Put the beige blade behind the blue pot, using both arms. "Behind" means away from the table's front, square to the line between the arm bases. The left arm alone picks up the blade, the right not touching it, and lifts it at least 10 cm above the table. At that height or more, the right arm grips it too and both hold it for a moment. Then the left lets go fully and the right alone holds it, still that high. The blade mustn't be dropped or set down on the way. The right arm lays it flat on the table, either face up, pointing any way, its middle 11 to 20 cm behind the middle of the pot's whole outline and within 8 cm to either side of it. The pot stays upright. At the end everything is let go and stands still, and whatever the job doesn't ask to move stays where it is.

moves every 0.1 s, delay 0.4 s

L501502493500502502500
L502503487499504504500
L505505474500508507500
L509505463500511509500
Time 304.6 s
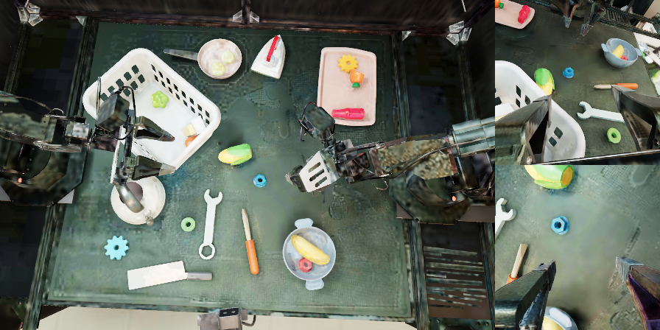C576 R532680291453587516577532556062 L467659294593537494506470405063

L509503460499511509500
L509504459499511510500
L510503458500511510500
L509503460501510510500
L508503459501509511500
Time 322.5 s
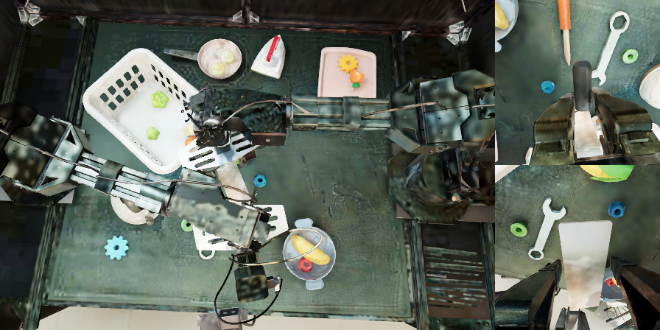C576 R495664286505599486592501538045 L500662262497600508402499478016

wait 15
L500499500500500500540
L500498501500500500540
L500498500500501500539
L501496500499500500519
L500483499499500499506
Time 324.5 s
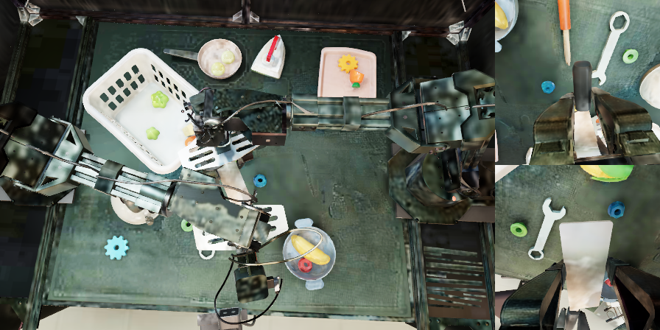C576 R495664286505599486592501538039 L500662262497600508402499478020

L500472500
R507500501 L494467500
R515500502 L489467500
R527501505500497500490 L486472501
R536502506500493500490 L484476500
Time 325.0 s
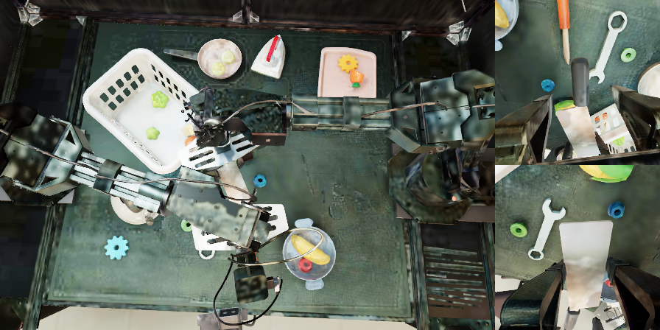C576 R495664286505599486592500538039 L500659262497600508402499478062

R540503508500491501490 L483481498
R540508509500488500490 L488490498
R540512511500485500490 L494498498
R530512509500488500490 L498502499
R529515508500487499490 L499503499
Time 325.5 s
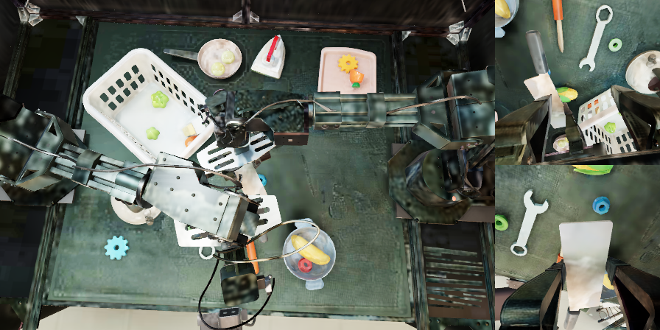C576 R505665286506599487590500544039 L495646263498600507403499478062

R531520508500484499490 L499503498
R524518507500488499490 L499503498
R523522506500489499490 L500504499
R524527507500487499490 L499503499
R524529507500487499490 L500503500
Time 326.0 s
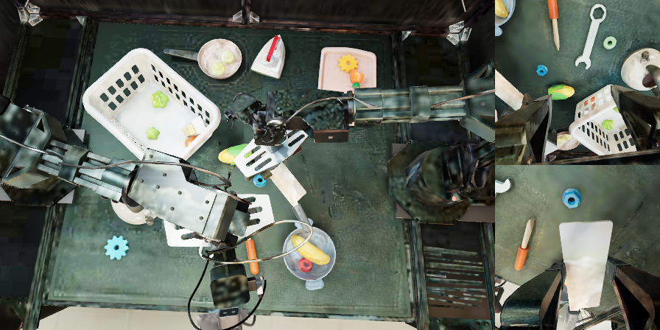C576 R520669289508599488578501562039 L493644263498600507402499478062

R519534506500492499490
R516539505500496499490
R513541505500498499490 L501502499
R510532504
R506530503
